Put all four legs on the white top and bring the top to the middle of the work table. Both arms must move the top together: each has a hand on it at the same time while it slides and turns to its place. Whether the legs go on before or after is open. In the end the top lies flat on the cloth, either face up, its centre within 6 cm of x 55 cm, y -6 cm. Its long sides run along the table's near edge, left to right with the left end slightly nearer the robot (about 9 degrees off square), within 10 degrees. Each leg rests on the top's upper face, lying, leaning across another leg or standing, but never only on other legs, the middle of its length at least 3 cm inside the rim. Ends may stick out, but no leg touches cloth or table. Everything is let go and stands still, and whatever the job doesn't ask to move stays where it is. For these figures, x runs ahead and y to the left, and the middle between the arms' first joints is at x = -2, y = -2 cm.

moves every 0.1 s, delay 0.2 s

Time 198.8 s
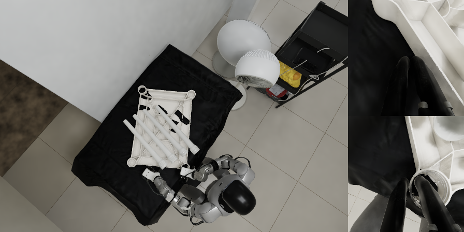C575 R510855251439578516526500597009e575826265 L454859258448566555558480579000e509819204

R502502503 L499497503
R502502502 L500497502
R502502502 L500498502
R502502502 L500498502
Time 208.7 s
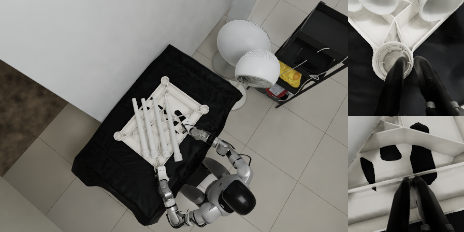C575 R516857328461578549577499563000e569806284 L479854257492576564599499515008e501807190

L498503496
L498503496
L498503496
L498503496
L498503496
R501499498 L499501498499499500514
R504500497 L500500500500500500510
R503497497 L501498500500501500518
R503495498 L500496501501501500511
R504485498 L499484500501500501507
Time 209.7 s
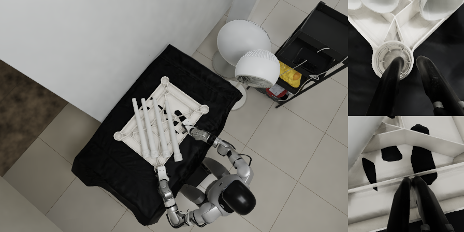C575 R515856328459577549577500564000e570807285 L479854257492577564599498515020e501807189

R504475498 L497471500
R513467489502500501520 L499461488504494503511
R523464480505500504520 L504454483510491504511
R531470472509500507539 L507456480515488505517
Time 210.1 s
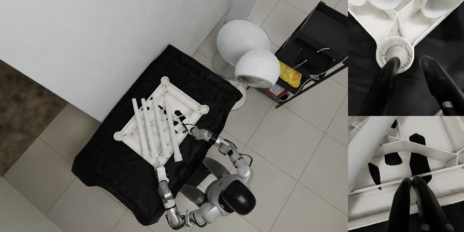C575 R516849328459576550578500563003e574808286 L478852253490580560598498519031e502805187

R532475468511499509528 L506457487519488507512
R526482475510499508524 L502460498520491509510
R518485483508500507512 L497462506518494509505
R510492492504500504505 L494468513514498508500
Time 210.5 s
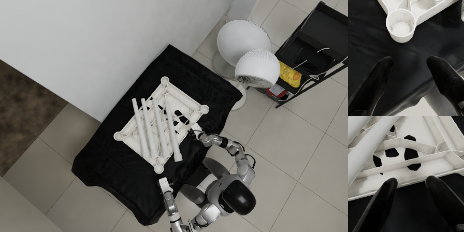C575 R527841319455568558578499562047e588815284 L482847238480578559593497536051e507801173

R507499497 L494475515511500506500
R506502501 L495480515509501505500
R507505501 L496482514509502505500
R507505501500501497500 L497482514508502504500
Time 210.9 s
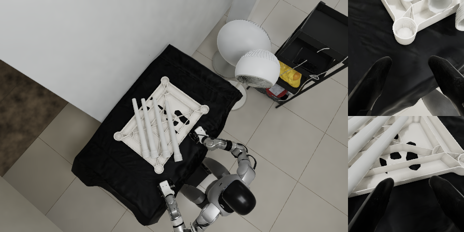C575 R529837316450561561578502563055e594818282 L482843237474573563592499540054e510800169

R507505501500501497500 L497483514508502504500
R505504500 L498488510506501503500
R503503500 L499492506504501502500
R502502500 L500496503
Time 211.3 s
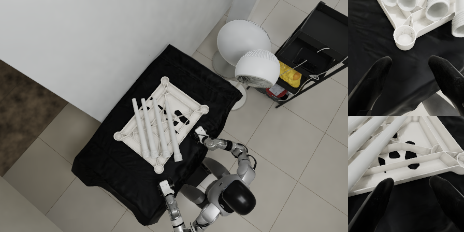C575 R530838316451562561578501562055e594818282 L481839239472569567592499539054e510800169

R501501501
hold
hold
hold
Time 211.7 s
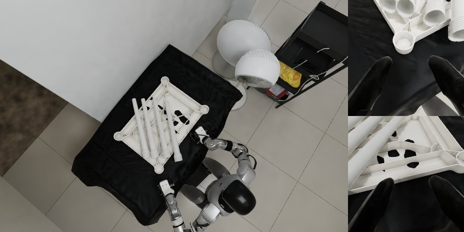C575 R530838316451563561578500562055e595818282 L481838240472567568592499539054e510800169

hold
hold
hold
hold
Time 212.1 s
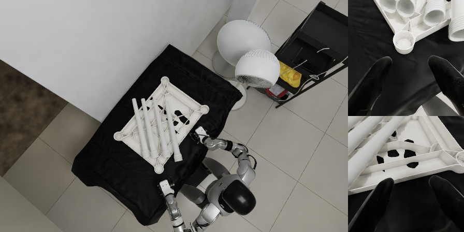C575 R531839316452563561578500562055e595818282 L481838240472567568592499539054e510800169

hold
hold
hold
hold
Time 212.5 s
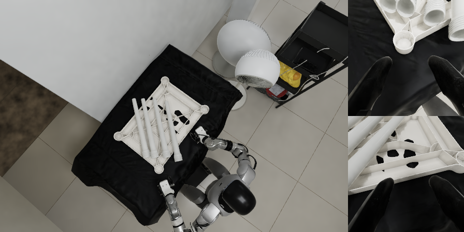C575 R531839316452563561578500562055e595818282 L481838240472567568592499539054e510800169

hold
hold
hold
hold
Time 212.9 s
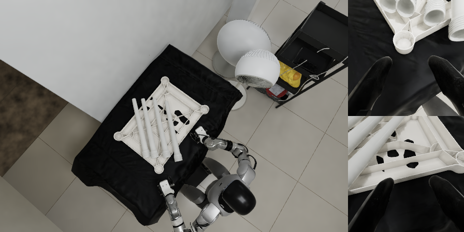C575 R531839316452562561578500562055e595818282 L481838240472567568592499539054e510800169

done
